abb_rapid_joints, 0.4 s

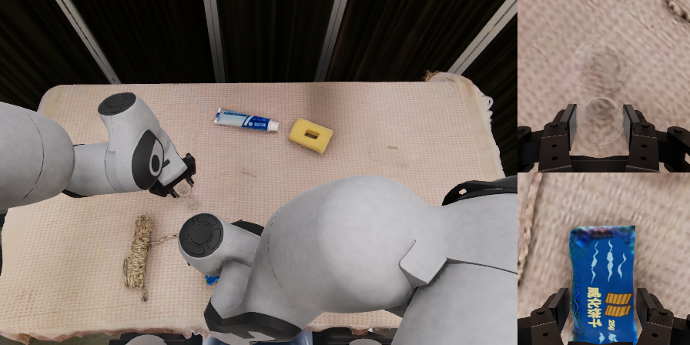R joints 17 17 31 -152 -24 165 92, 230 86 22, -4 2 -100, -91 -41 3, 55. L joints 17 17 -20 -144 -5 151 95, 427 203 33, -15 -14 -98, -67 74 0, 37. Camera 157 -12 828, 37 1 -93, 1 -100 -1
T_ROB_R: MoveAbsJ [17.3,17.1,31.2,-152.3,-24.4,164.8,92.1], vmax, fine, tool0;
T_ROB_R: g_MoveTo 55.3;
T_ROB_L: MoveAbsJ [17.3,17.2,-19.7,-143.6,-4.9,151.2,95.5], vmax, fine, tool0;
T_ROB_L: g_MoveTo 37.4;

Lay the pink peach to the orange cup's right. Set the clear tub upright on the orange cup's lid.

T_ROB_R: MoveAbsJ [15.7,16.3,33.1,-152.6,-22.7,164.7,91.0], vmax, fine, tool0;
T_ROB_R: g_MoveTo 69.0;
T_ROB_L: MoveAbsJ [17.7,15.8,-19.9,-143.3,-5.5,149.6,95.9], vmax, fine, tool0;
T_ROB_L: g_MoveTo 63.6;
